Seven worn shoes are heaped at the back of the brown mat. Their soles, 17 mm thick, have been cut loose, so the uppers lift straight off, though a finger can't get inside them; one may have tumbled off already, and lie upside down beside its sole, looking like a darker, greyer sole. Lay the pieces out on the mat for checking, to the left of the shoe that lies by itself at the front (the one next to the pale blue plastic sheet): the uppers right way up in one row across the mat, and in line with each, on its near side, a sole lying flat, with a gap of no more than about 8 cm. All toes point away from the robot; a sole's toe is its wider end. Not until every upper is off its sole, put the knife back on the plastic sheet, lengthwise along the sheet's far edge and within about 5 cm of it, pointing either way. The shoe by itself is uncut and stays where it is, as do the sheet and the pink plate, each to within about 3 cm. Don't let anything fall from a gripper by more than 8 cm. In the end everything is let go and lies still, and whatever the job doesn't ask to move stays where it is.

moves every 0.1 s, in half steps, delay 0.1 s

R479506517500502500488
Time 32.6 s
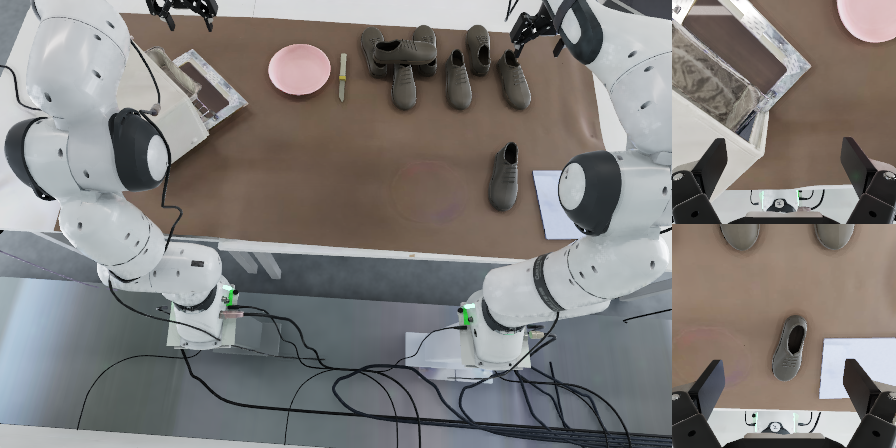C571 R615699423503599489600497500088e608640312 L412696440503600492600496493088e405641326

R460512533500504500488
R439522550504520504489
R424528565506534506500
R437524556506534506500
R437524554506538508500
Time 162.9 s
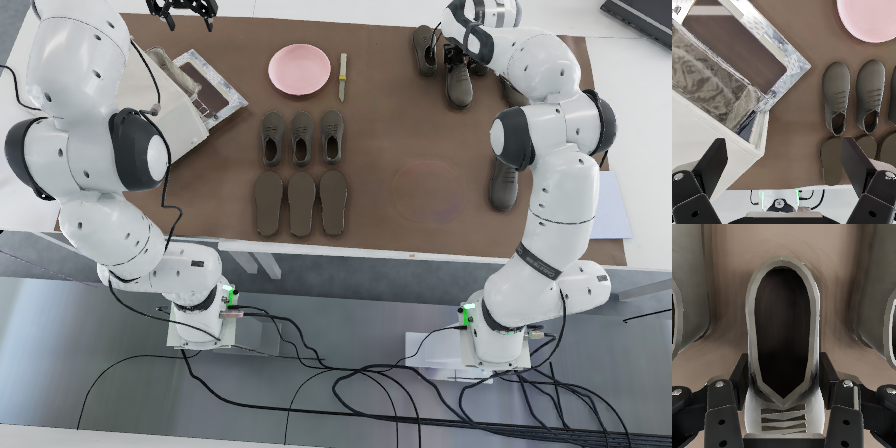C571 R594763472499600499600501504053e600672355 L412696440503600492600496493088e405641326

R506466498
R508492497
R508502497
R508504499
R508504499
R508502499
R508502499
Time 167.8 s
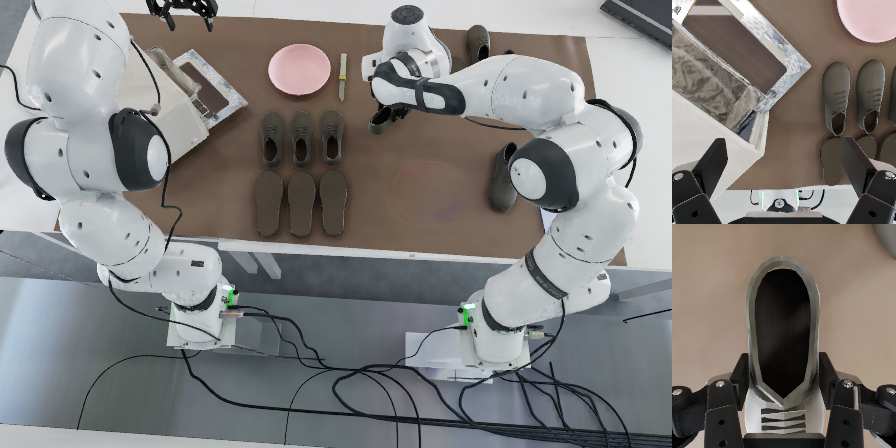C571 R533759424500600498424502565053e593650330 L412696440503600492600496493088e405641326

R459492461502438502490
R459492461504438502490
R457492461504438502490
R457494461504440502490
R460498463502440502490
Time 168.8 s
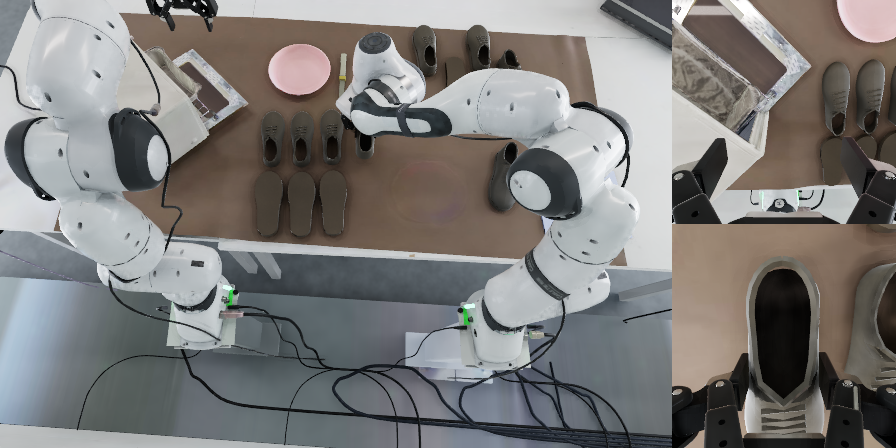C571 R518764409501600499400502504053e590650329 L412696440503600492600496493088e405641326

R494546506500490504490
R497538508500492504490
R497528510500494504490
R499522510500494502490
R499518510502494502490
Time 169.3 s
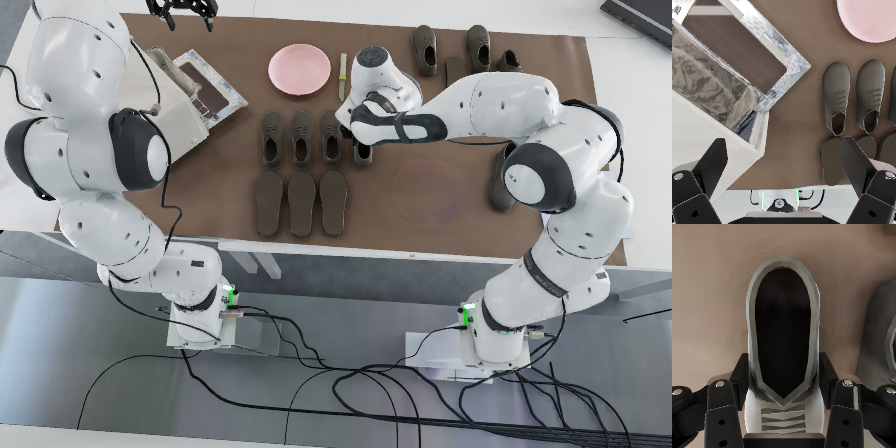C571 R517772409501600498400501501053e589652332 L412696440503600492600496493088e405641326

R499516510502494502490
R497518510
R497514510
R497510510
R497506508
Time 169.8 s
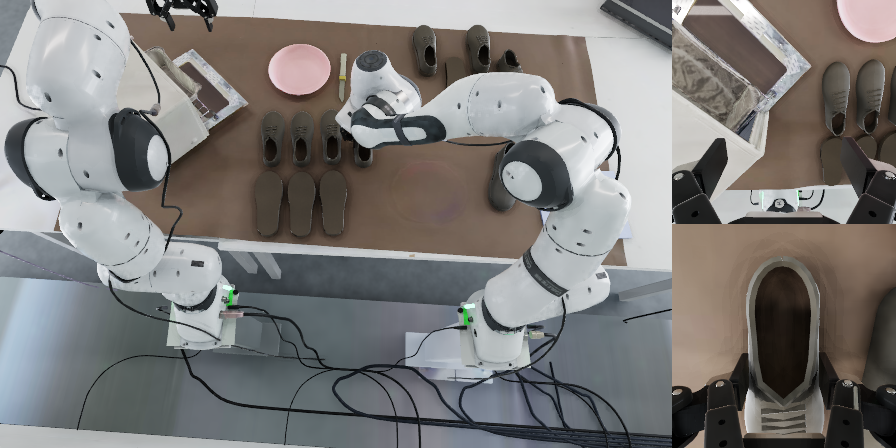C571 R518774409501600499400501500053e589652333 L412696440503600492600496493088e405641326

R497506508
R497504508
R499504508
R498504506
R498504504
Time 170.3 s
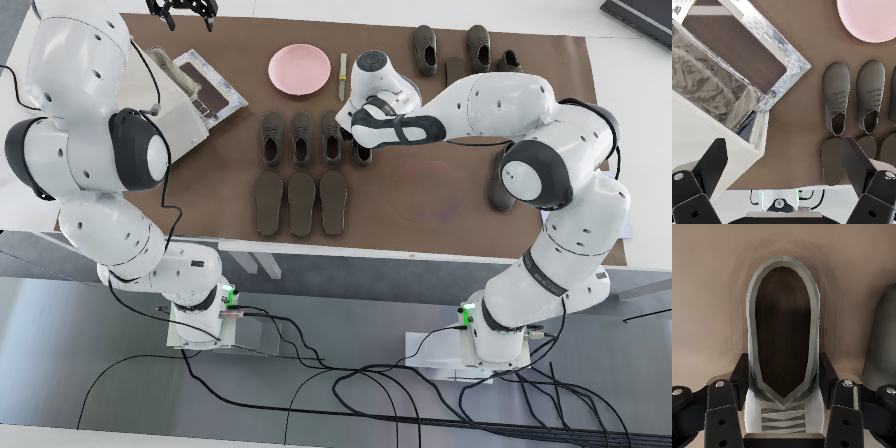C571 R517775410501600499400501499053e589653333 L412696440503600492600496493088e405641326

R498504502
hold
hold
hold
R498500502500500502535
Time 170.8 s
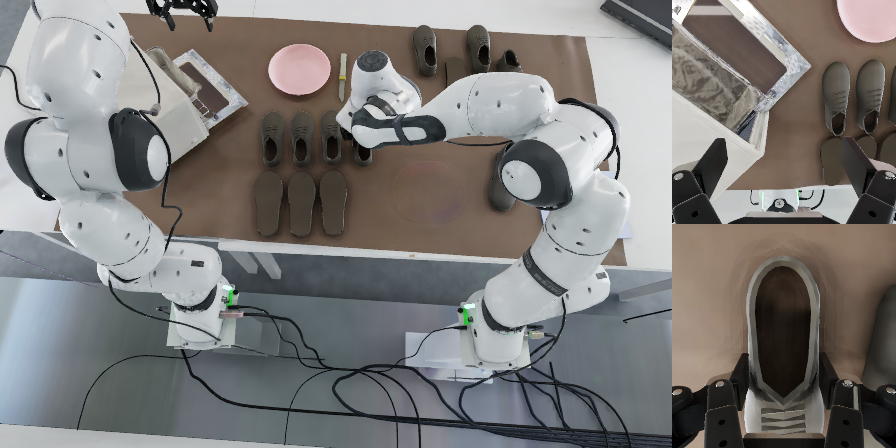C571 R517775410500600500400500498052e589653333 L412696440503600492600496493088e405641326

R498500502500500502535
R500500500500500502535
R500500498498502500528
R504458500498506500515
R508418501500508500500
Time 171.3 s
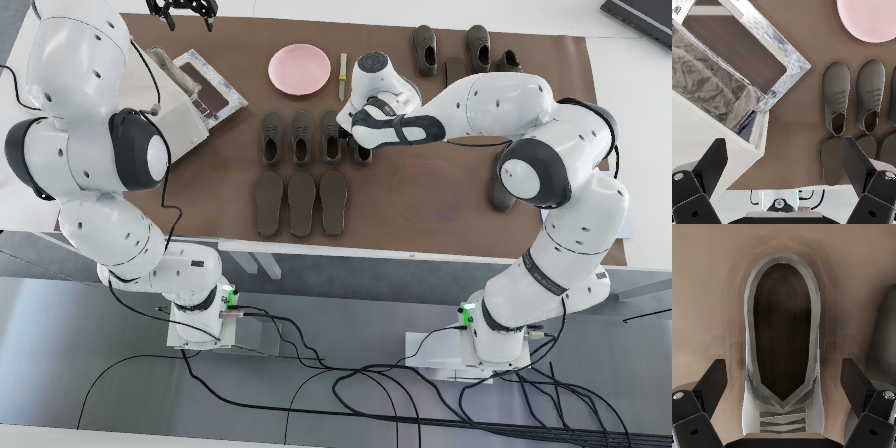C571 R517776411500600500400500498087e589653333 L412696440503600492600496493088e405641326

R523406511498526500500
R537406514498542500500
R547426517496554500500
R551448517496560500500
R549466517494564500500
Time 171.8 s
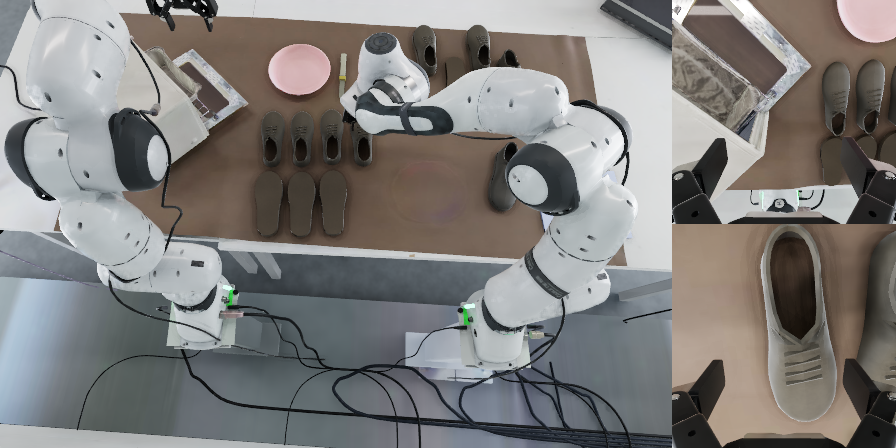C571 R523764417500600502402500518087e591650330 L412696440503600492600496493088e405641326

R547476517494564502500
R545480517494564502500
R545482517494564502500
R543480517494564504500
R543480517494564504500
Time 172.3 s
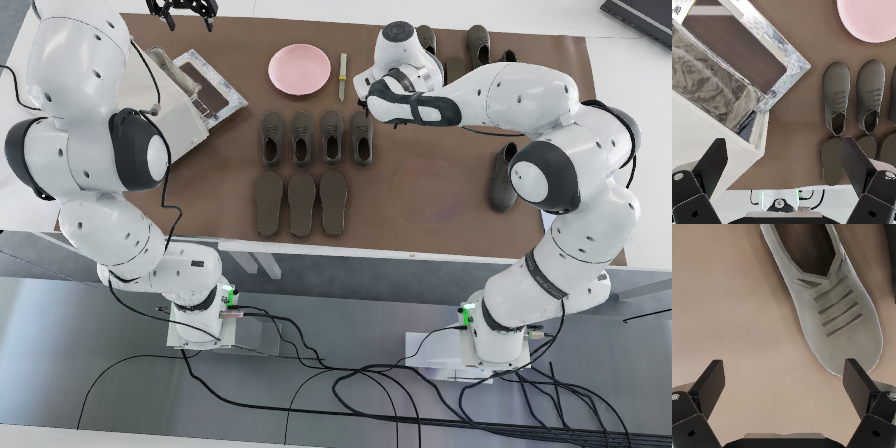C571 R533763423501600502414500552087e593650330 L412697440503600492600496493088e405641326

R541480517496564504500
R541482517496564504500
R539482518496564504500
R539482520496564504500
R537482522496564504500
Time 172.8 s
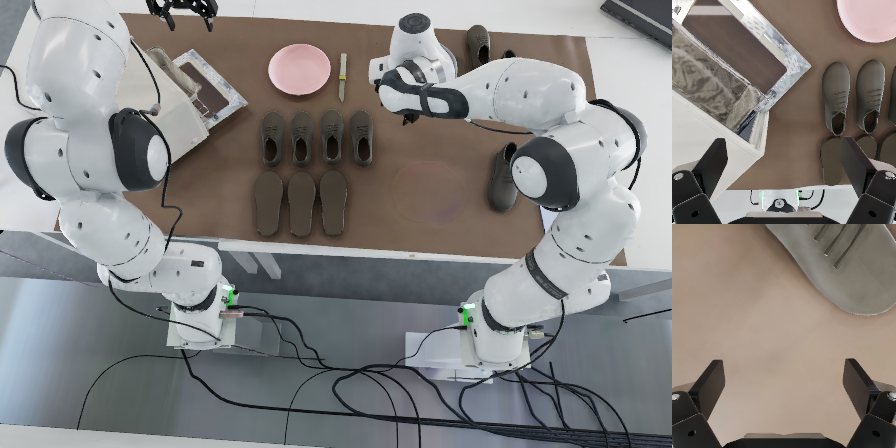C571 R542763429502600502439499579087e595650331 L412697440503600492600496493088e405641326

R538484524496566504500
R536486524494566506500
R536488524494564506500
R536490526494564506500
R534492526494564506500
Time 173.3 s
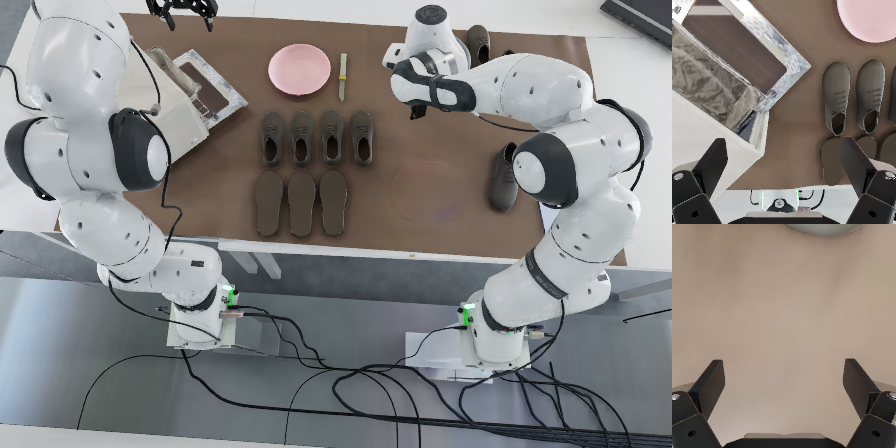C571 R552762435502600503471498596087e596650332 L412697440503600492600496493088e405641326

R534492526494564506500
R534492526494564506500
R534492528494564506500
R532492528494564506500
R532492528494564506500
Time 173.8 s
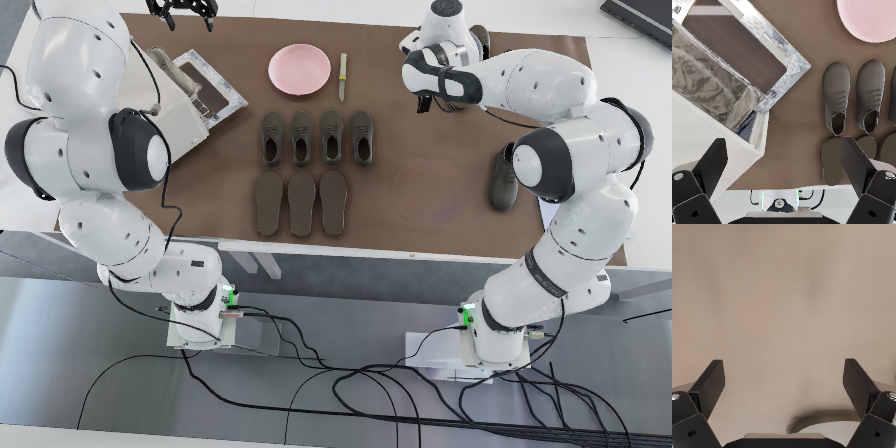C571 R562763441502600503508497600087e597652334 L412697440503600492600496493088e405641326

R532492530494564506500
R532492530494564506500
R532492530494564506500
R532492530494564506500
R530490530495564508500
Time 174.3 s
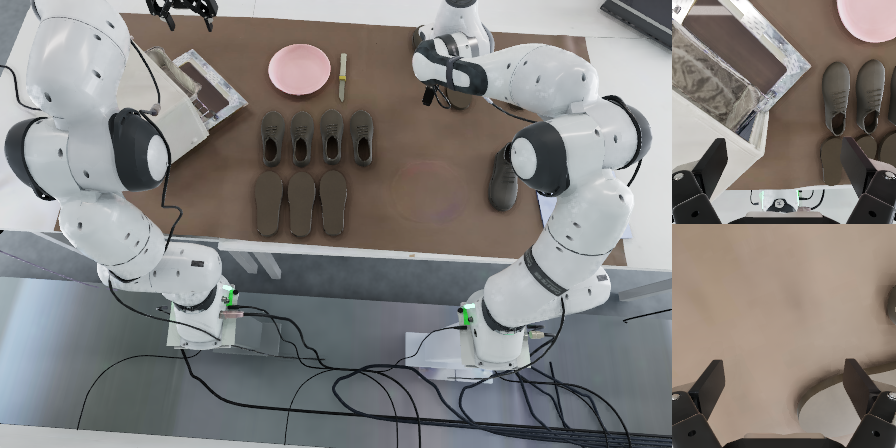C571 R571763447503600503543496590087e598654337 L412697440503600492600496493088e405641326

R530490530495564508500
R530490532495564508500
R530492532494566506500
R530492532496566506500
R530492534497564508500
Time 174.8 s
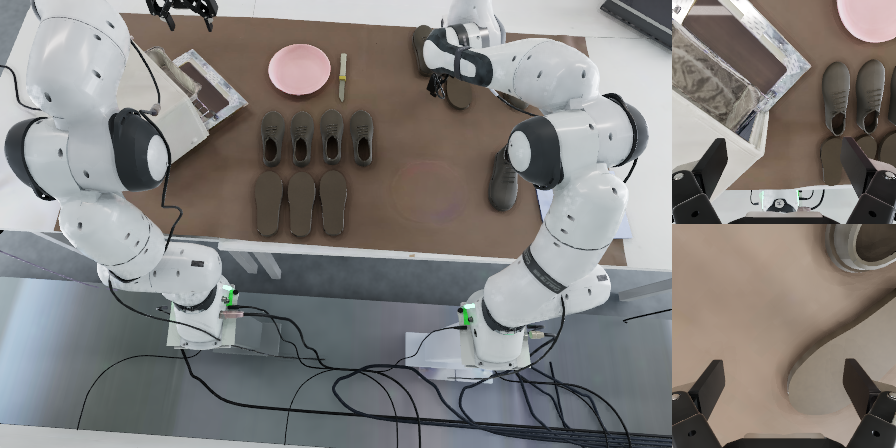C571 R580763454503600502573496569087e599656341 L412697440503600492600496493088e405641326

R528492532497564508500
R530492532497564508500
R530494534497564508500
R526496532497560508500
R522498529497554508500
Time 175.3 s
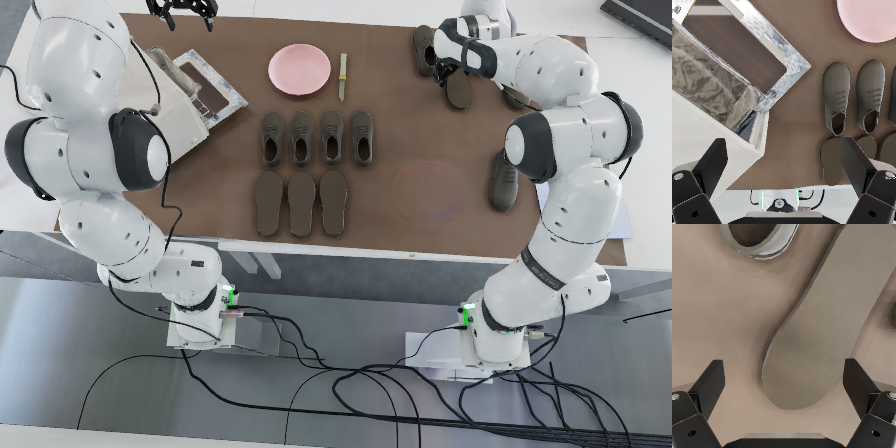C571 R589763460503600502592496538087e600660345 L412697440503600492600496493088e405641326

R514496525497548508500
R503494516497534508500
R499494514497530508500
R497492510497526508500
R499494510497528508500
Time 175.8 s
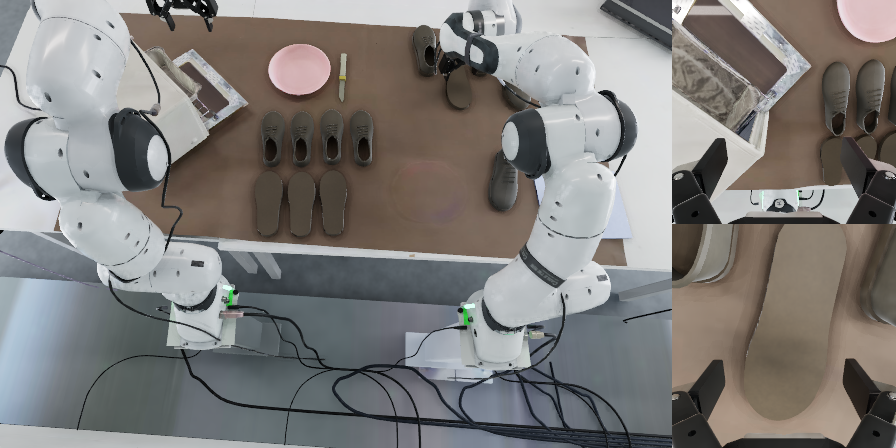C571 R594765463504600502598496520087e600662348 L412697440503600492600496493088e405641326

R501494510497528508500
R501494512497528508500
R501494512497526508500
R495494508497522508500
R490492505497516508500
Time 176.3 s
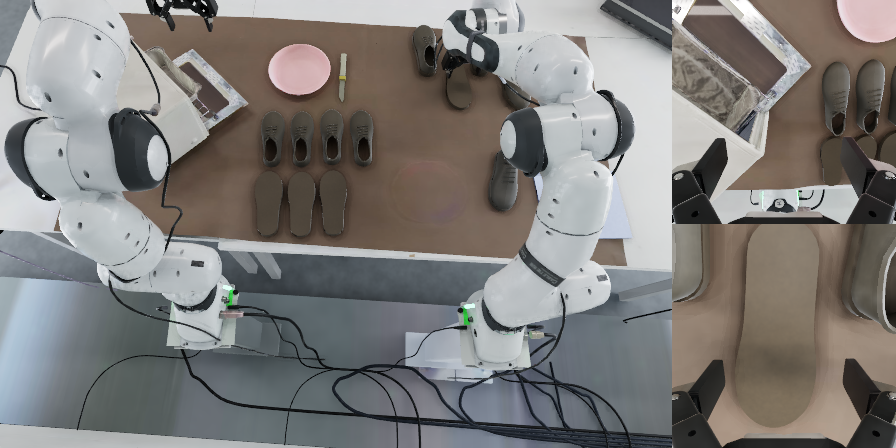C571 R597765465504600502600496509087e600664349 L412697440503600492600496493088e405641326

R486490503497512508500
R484488501497510508500
R484488499497510508500
R484488499497510508500
R488490501496508506500
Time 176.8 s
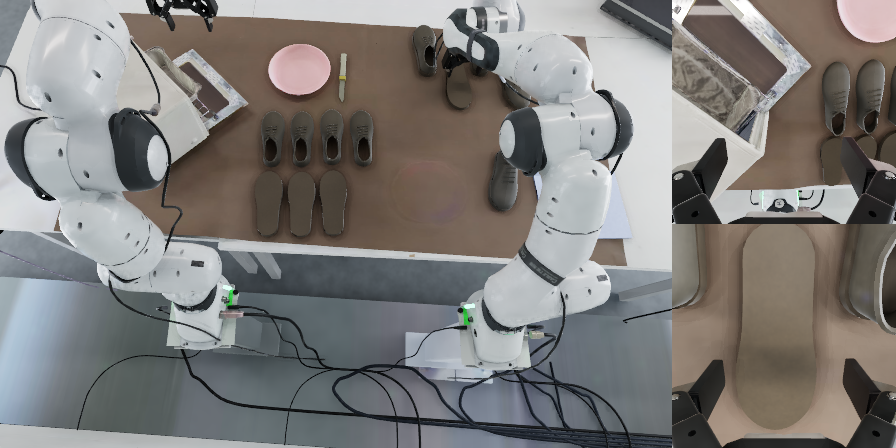C571 R596765465502600501600498506087e600665350 L412697440503600492600496493088e405641326

R494494500498506504500
hold
hold
hold
hold
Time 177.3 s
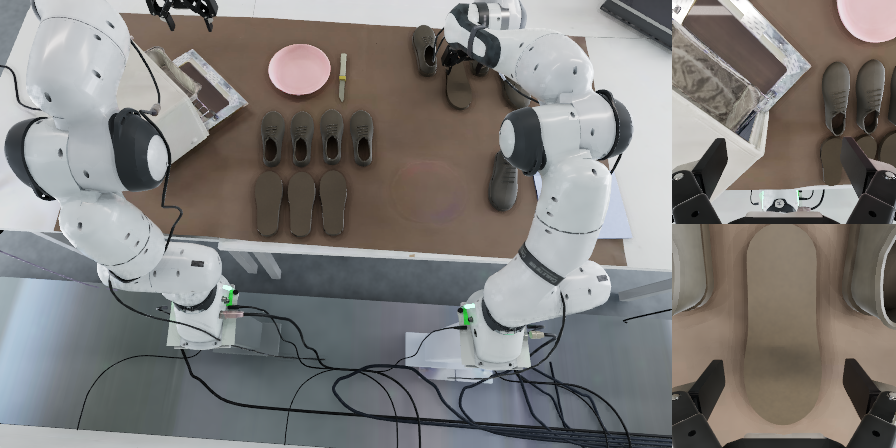C571 R595764465501600500600500503087e600665350 L412697440503600492600496493088e405641326

hold
hold
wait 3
R500518500
R500534500
R500546500
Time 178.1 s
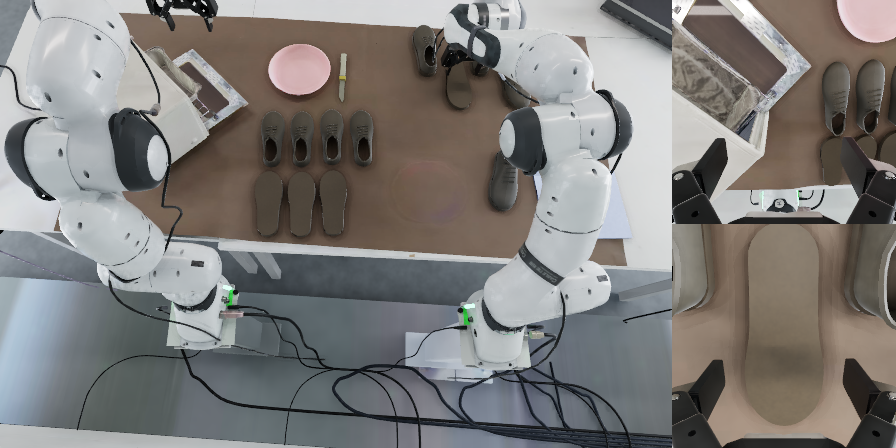C571 R595765465500600499600500503087e600666350 L412697440503600492600496493088e405641326

R500550502
R500546502
R500536500
R500528500
R500524498
